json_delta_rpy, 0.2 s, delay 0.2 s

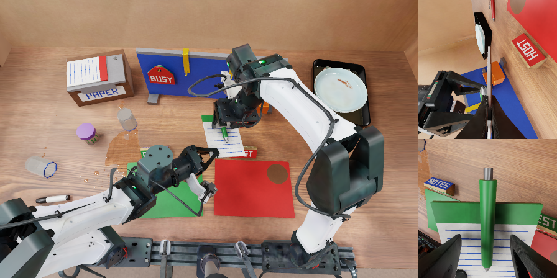R 319 -42 162, 0 36 -93, 24 -91 -35, 55. L 236 -13 151, 55 -79 -28, 1 34 -94, 5. Camera -47 1 799, 45 0 -89, 1 -100 1

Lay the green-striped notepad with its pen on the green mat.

{"right": {"position": {"x": -0.3, "y": 0.0, "z": -0.2}, "rotation": {"roll": 0.3, "pitch": 0.1, "yaw": -0.1}, "grip": 0.12}, "left": {"grip": 0.00}}
